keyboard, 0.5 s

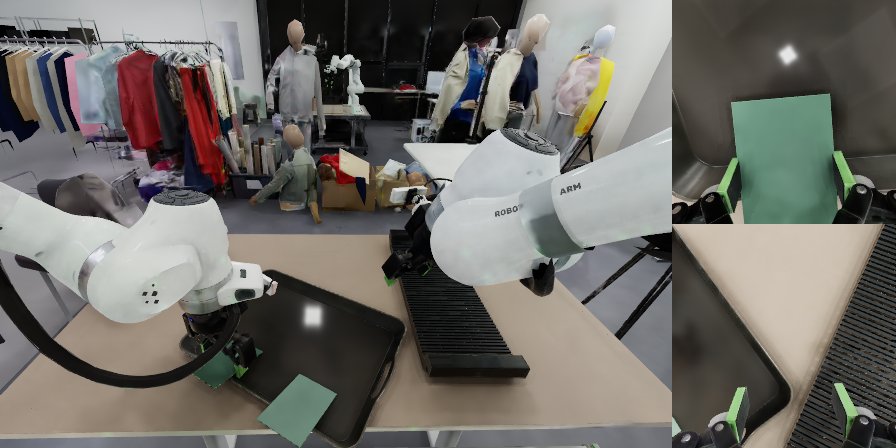R 147 393 480, -25 90 36, 89 6 46, 74. L -199 512 364, 0 100 1, 88 0 -47, 80. Camera 533, 1 49 87, 100 -2 0

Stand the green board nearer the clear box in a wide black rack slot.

R> a36 r9 s8 k10 e11 j8 x13 L> d20 r44 w10 k4 q2 l7 x40
